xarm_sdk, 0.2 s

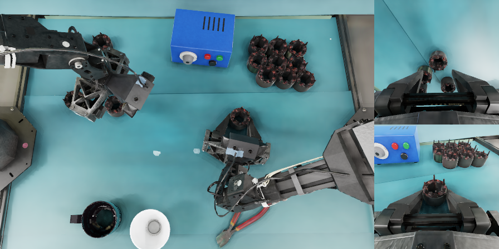R 73 -126 15, 93 -22 -29, -22 -97 1, 44. L 108 179 73, 0 -2 -100, -90 43 -1, 63. Camera -129 3 677, 28 0 -96, 0 -100 0
right.set_servo_cartesian([72.5, -126.2, 14.7, 178.2, -73.0, -11.2])
right.set_gripper_position(586)
left.set_servo_cartesian([108.1, 179.4, 73.1, -179.4, -0.8, -115.5])
left.set_gripper_position(838)

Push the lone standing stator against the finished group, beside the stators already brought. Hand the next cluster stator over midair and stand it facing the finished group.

right.set_gripper_position(794)
left.set_servo_cartesian([107.3, 179.1, 65.1, -179.6, -0.8, -115.4])
left.set_gripper_position(850)
